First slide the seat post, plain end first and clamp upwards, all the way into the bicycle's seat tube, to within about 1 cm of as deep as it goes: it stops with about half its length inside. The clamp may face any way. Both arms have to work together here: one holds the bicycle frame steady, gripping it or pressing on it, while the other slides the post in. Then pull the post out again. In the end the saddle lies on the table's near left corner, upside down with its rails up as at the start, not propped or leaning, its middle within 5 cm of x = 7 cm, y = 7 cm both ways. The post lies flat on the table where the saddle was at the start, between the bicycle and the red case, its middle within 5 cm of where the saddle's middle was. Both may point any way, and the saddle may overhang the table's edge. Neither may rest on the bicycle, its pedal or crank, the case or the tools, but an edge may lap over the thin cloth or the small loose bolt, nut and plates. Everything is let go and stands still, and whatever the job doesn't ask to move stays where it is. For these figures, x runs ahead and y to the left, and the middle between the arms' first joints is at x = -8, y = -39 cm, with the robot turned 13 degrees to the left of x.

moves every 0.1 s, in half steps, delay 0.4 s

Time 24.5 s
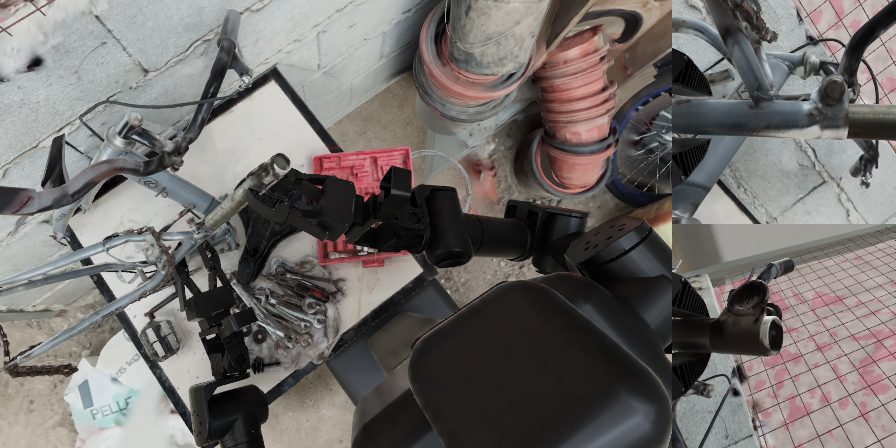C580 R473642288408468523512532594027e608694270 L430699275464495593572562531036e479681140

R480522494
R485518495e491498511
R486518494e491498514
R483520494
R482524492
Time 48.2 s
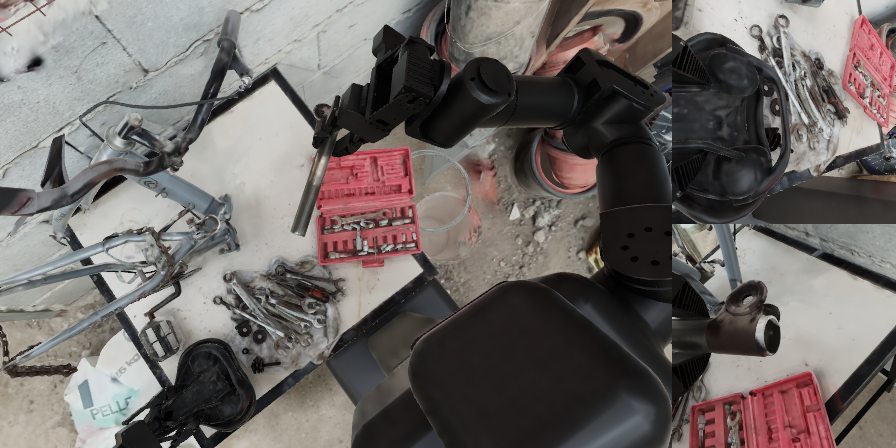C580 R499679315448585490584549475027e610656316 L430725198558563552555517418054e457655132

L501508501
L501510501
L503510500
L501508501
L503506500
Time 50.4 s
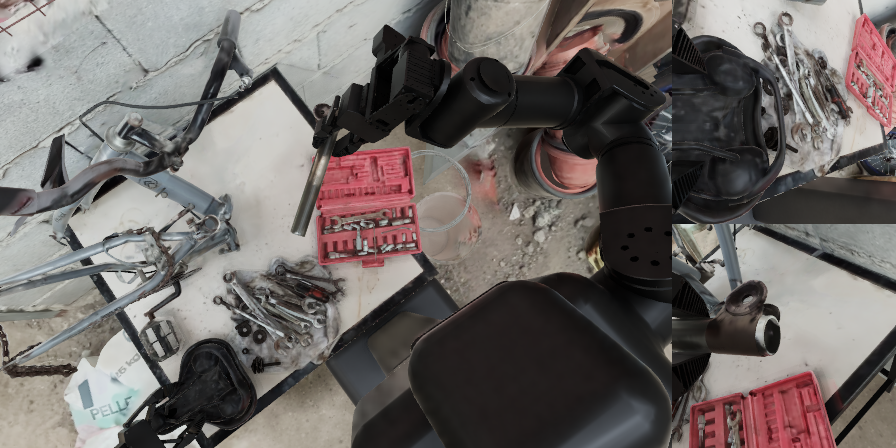C580 R499679315448585490584549475027e610656316 L430728198558562552555517418072e456657134

L498432480e511456474
L496450487e506466483
L500476492
L501492499
hold
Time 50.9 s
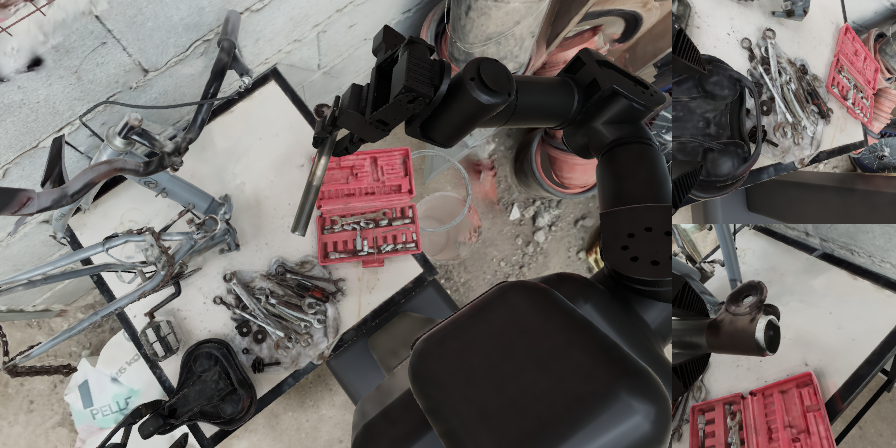C580 R499679315448585490584549475027e610656316 L428709193558563552555517418072e457645127

hold
hold
hold
R491510503497500500490e492504500
R464536509496502501490e475518496
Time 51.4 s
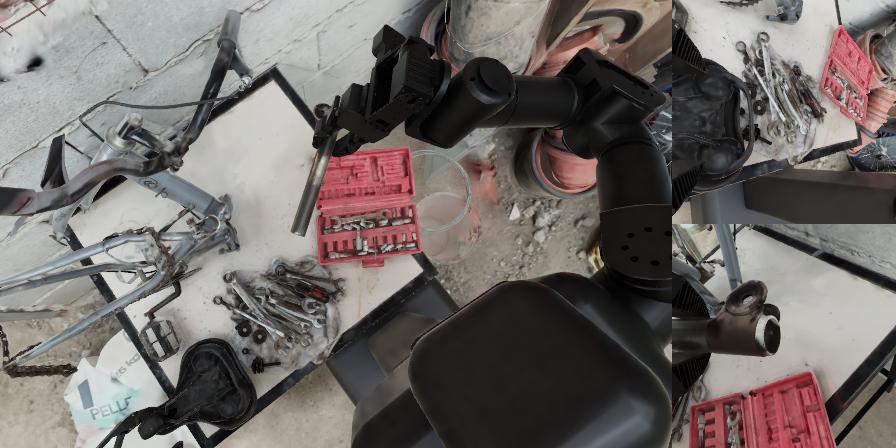C580 R499679315448585490584549475027e609656316 L428705191558563552555517418072e458641125

R432574509494506503490e451534491
R411610501491506503490e433544483
R403640489493504498490e422550475
R405658477e415550467
R414658460500500494490e418546462
R432644454504498493490e429538462
R451612456506496495490e445528467
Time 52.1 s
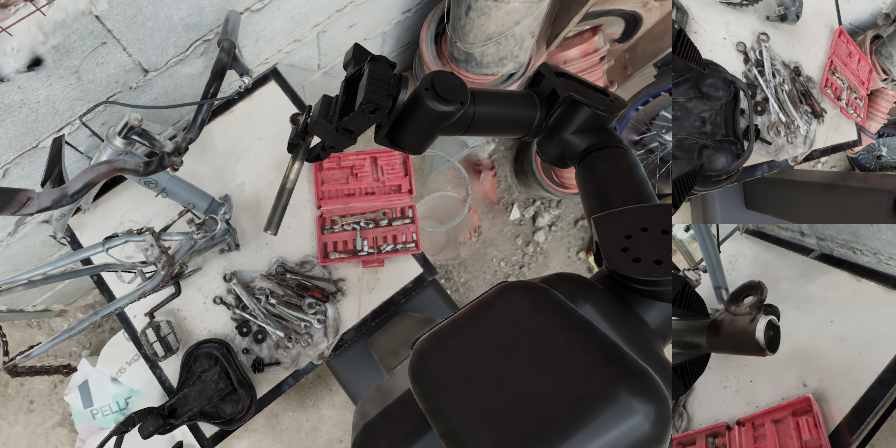C580 R483695317445583488581550470027e599662314 L427705191558563552555517418072e458641125

R474570469504496496490e467516479
R492528488e488506492
R499506499
hold
hold
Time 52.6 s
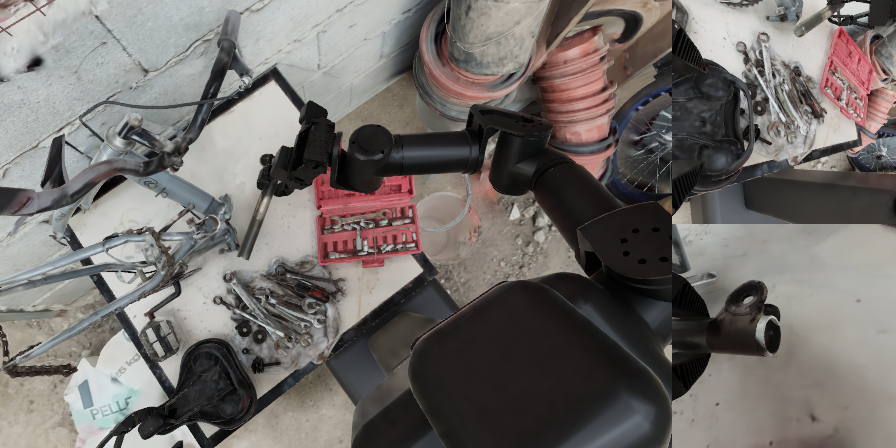C580 R465728308448585490583548472027e582672306 L427705191558563552555517418072e458641125

hold
R499508499
R500514500
R501520499
R500518500
R501516499
R500510500
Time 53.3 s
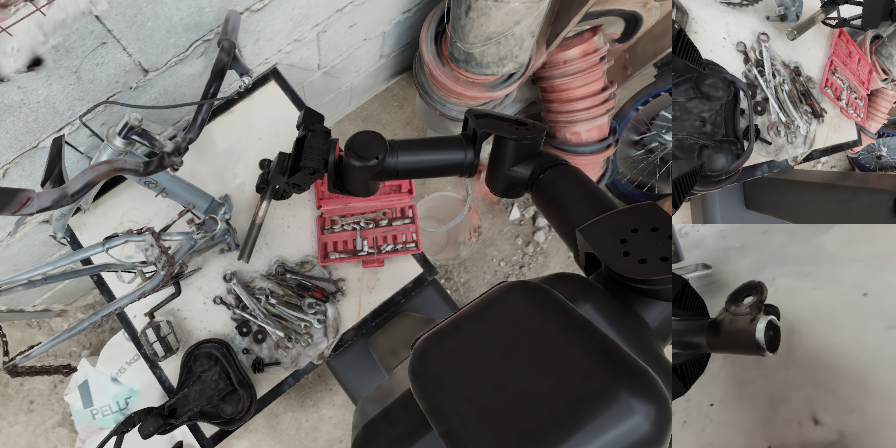C580 R464731307448585490583548473027e580673305 L427705191558563552555517418072e458641125

R501510499
R500510500
R501512499
R500512500
R500510497
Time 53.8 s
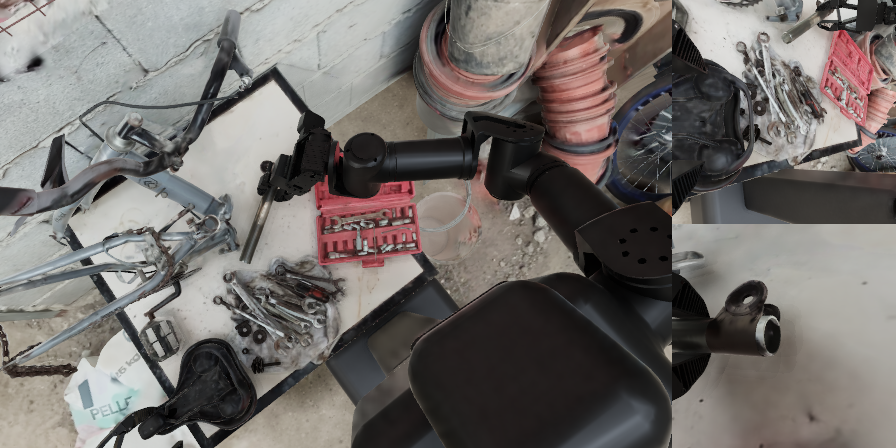C580 R464735307448585490583548473027e580673304 L427705191558563552555517418072e458641125

R501508499
R501508499
R500510500
R500510500
R501508499
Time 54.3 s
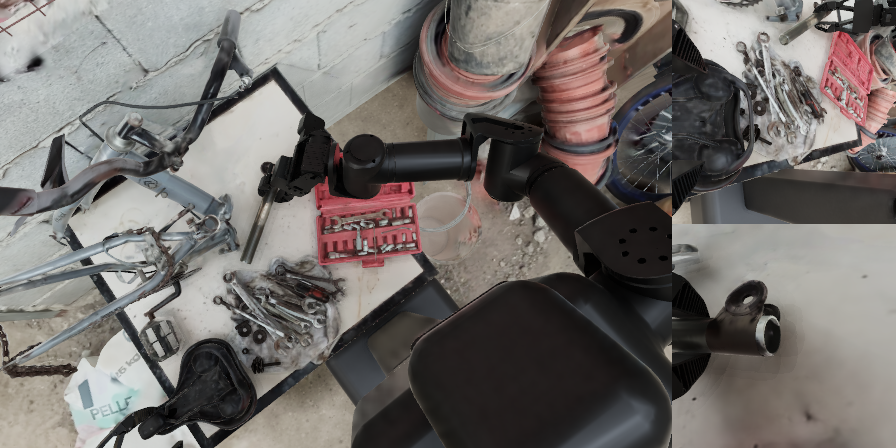C580 R464737307448585490583548473027e580674303 L427705191558563552555517418072e458641125

R501508499
R499508499
R500508500
R501508499
R501508499
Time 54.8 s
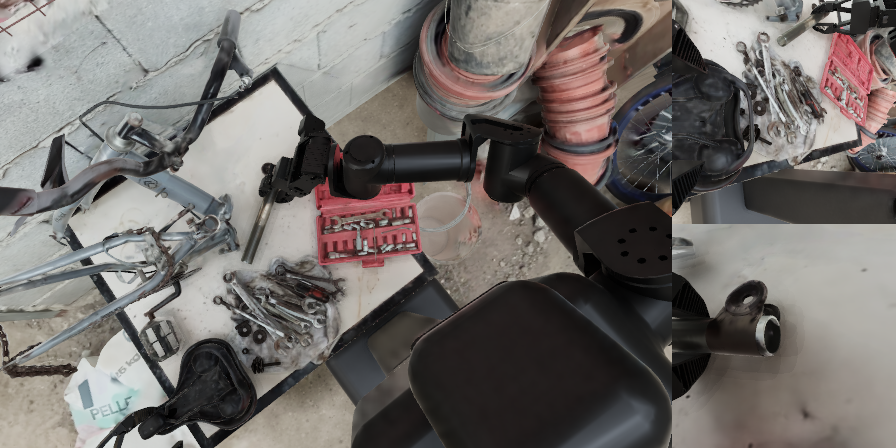C580 R464739307448585491583548473027e580674303 L427705191558563552555517418072e458641125

R501504499
hold
hold
hold
R500502500500500500525
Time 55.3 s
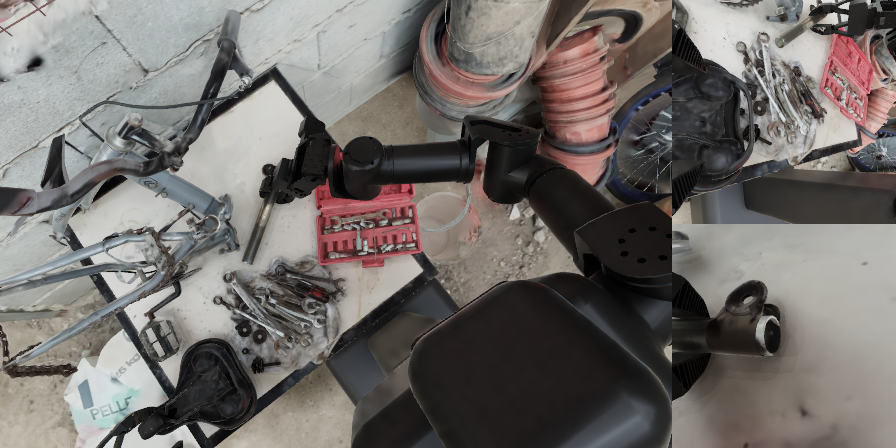C580 R464741307448585490583548473027e580675303 L427705191558563552555517418072e458641125

R500502500500500500525
R500502500500500500523
R503502500499500499510
R504504502
R504504502
R501504501
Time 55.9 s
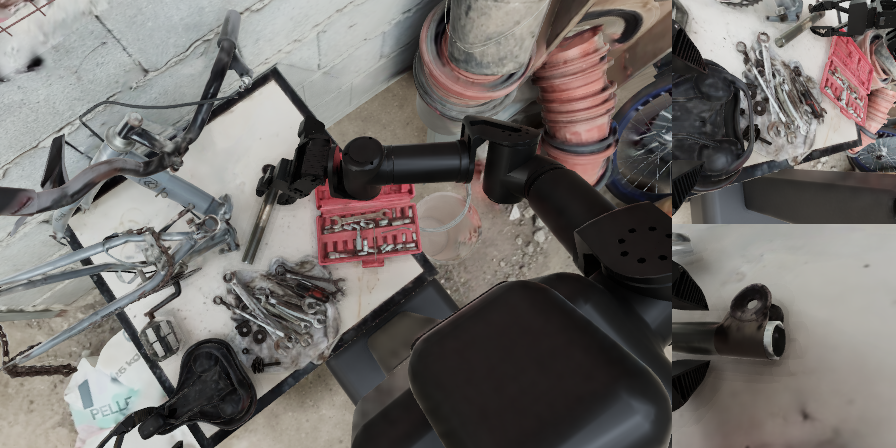C580 R464740307448585490583549473045e579675303 L427705191558563552555517418072e458641125

R501502501
R508482503
R514464503
R514438506
R512426508
R515410516
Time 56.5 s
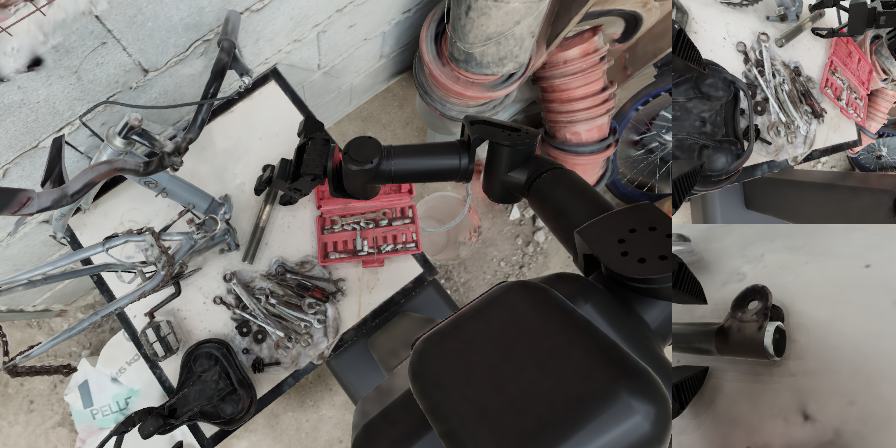C580 R464740307448585490584548473051e580674303 L427705191558563552555517418072e458641125

R519402518
R515418516
R508438512
R504468504
R497484503
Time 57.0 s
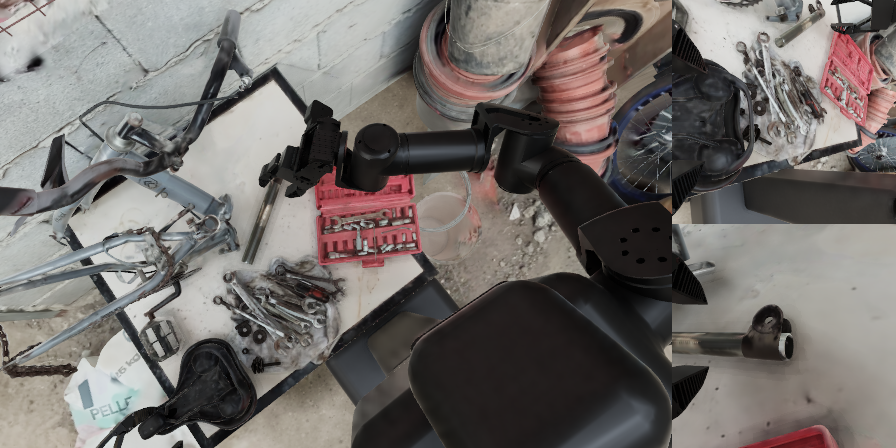C580 R470725309449586490584546472051e585671307 L427705191558563552555517418072e458641125

R499496499
R499496499
R499496499
R499496499
hold
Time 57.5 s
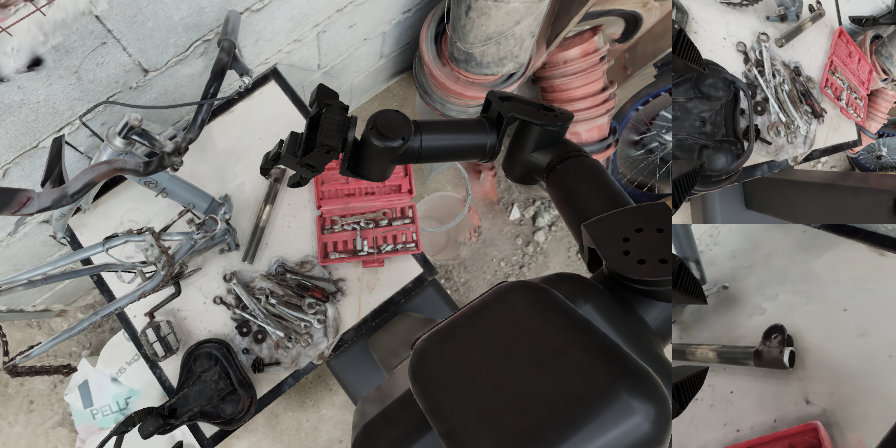C580 R472715311448585490584547473051e588669310 L427705191558563552555517418072e458641125

hold
hold
hold
hold
hold
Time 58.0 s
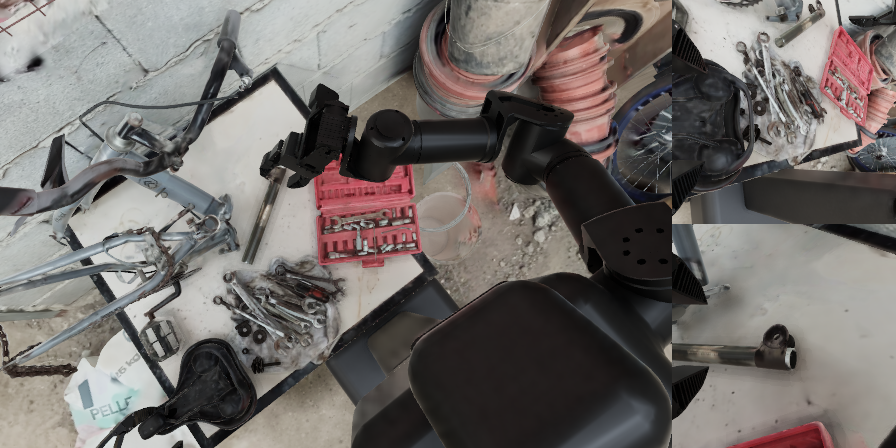C580 R472715311448585490584548473051e588669310 L427705191558563552555517418072e458641125

hold
hold
hold
hold
hold
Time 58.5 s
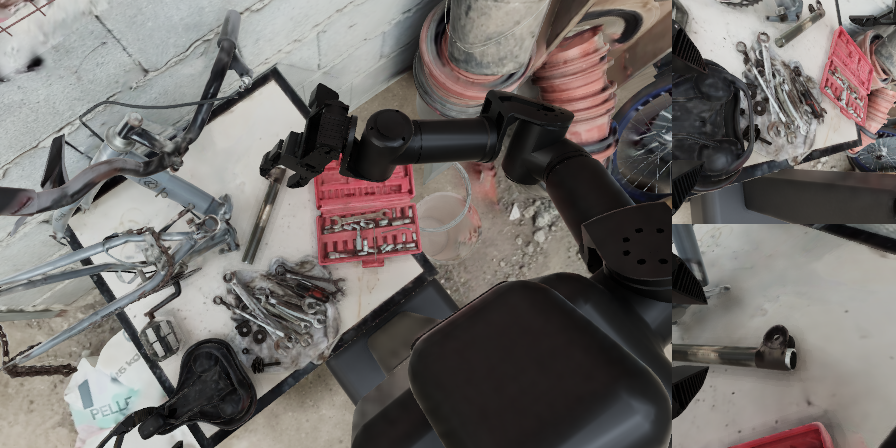C580 R471715311448585490584548473051e588668310 L427705191558563552555517418072e458641125

done
